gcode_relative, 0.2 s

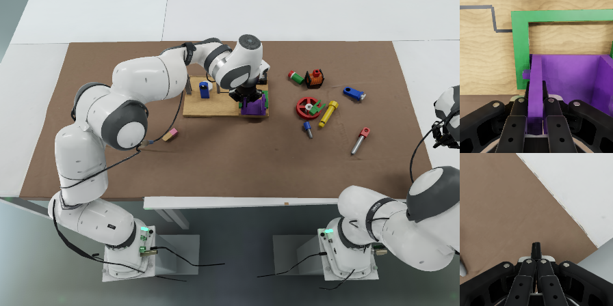R 267 -706 142, 0 1 -100, -70 -72 -1, 0. L 501 -38 65, 3 2 -100, -4 -100 -2, 11. Camera -179 1 1049, 42 2 -91, 0 -100 -2

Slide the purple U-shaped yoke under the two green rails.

T1 G91 G1 X0.0 Y0.0 Z0.0 A0.0 B0.0 C0.0 S0.2
T2 G91 G1 X-1.7 Y-1.6 Z-1.8 A0.0 B1.0 C-0.2 S0.2
